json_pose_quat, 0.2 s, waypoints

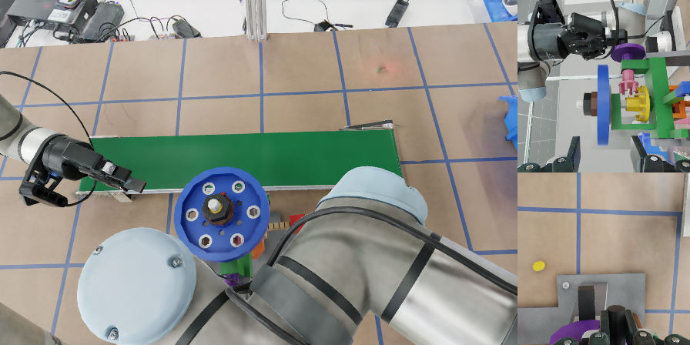R 203 72 269, 0 0 -100, -4 100 0, 16. L 403 216 289, -40 -91 10, 1 -11 -99, 48. Camera 179 -22 807, 41 3 -91, -2 -100 -5
{"right": {"position": [0.203, 0.072, 0.269], "rotation": [0.002, 0.022, -1.000, -0.002], "gripper": 0.016}, "left": {"position": [0.403, 0.216, 0.289], "rotation": [0.133, -0.153, -0.655, 0.728], "gripper": 0.048}}

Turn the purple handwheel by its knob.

{"right": {"position": [0.203, 0.068, 0.255], "rotation": [0.001, 0.022, -1.000, -0.002], "gripper": 0.000}}
